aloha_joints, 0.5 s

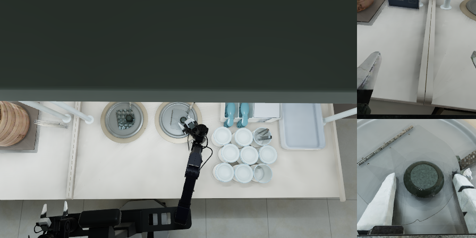R joints -18 139 -79 -36 46 -23, 561 -395 173, 78 48 -40, 53 -85 0, 64. L joints 1 2 -3 3 1 -1, 130 335 316, 99 3 -16, 3 -100 1, 101. Camera 272 -335 1618, 20 -2 -98, -8 -100 0
[0.021, 0.027, -0.060, 0.051, 0.020, -0.023, 1.00, -0.307, 2.426, -1.377, -0.630, 0.801, -0.395, 0.63]

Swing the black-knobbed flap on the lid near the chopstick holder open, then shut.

[0.021, 0.027, -0.060, 0.051, 0.020, -0.023, 1.00, -0.288, 2.423, -1.380, -0.632, 0.786, -0.387, 0.63]
